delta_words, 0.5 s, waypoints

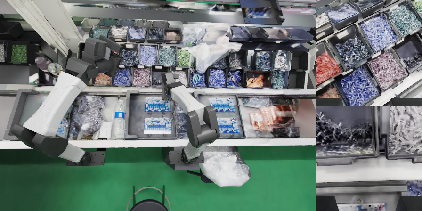R 104 832 312, -1 94 34, 100 2 -3, 25. L -170 614 376, 31 72 62, 86 6 -50, 15. Camera 956, 6 95 31, 100 -6 0

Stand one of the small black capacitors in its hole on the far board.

R up 4 away 1 tipright 1 close 1 L right 53 up 14 away 61 tipaway 6 ccw 18 tipright 2
